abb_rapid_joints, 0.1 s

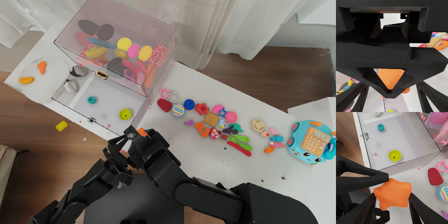R joints -46 48 66 -127 -57 -26 56, 378 -103 172, 48 48 -74, 71 -71 0, 49. L joints 5 -4 -40 113 -32 -18 -23, 367 -91 167, 75 -65 -8, -53 -52 -67, 72. Camera 339 -188 686, 24 0 -97, 2 -100 1
T_ROB_R: MoveAbsJ [-45.6,48.1,66.3,-127.5,-57.0,-26.2,56.3], vmax, fine, tool0;
T_ROB_R: g_MoveTo 48.7;
T_ROB_L: MoveAbsJ [5.1,-4.2,-40.0,113.0,-31.6,-17.8,-23.3], vmax, fine, tool0;
T_ROB_L: g_MoveTo 72.3;

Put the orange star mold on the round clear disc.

T_ROB_R: g_MoveTo 42.8;
T_ROB_L: MoveAbsJ [5.9,-3.9,-39.9,112.2,-31.8,-17.7,-22.9], vmax, fine, tool0;
T_ROB_L: g_MoveTo 74.2;
